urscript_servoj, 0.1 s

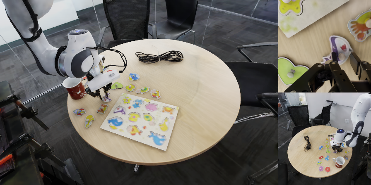R joints -4 58 5 -116 -34 174 -54, 504 60 18, 0 0 -100, -100 8 0, 30. Camera 341 -493 589, 39 56 -73, 75 -65 -9
servoj([-0.0675, 1.0140, 0.0819, -2.0324, -0.5946, 3.0328, -0.9395])
rq_move(169)

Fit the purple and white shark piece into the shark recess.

servoj([-0.0657, 1.0186, 0.0811, -2.0248, -0.5962, 3.0314, -0.9370])
rq_move(255)
